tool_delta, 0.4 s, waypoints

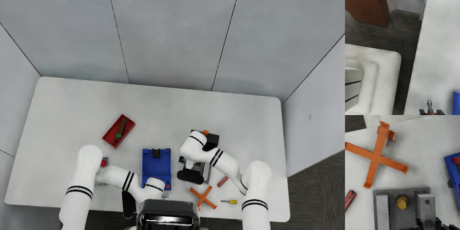R 74 1251 275, 0 100 1, -98 0 22, 24. L -85 1255 119, -9 100 -1, -12 0 99, 23. Camera 1323, 0 93 37, 100 0 0

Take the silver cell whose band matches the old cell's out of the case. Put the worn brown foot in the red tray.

R498500491500500500488 L500501500500500500487
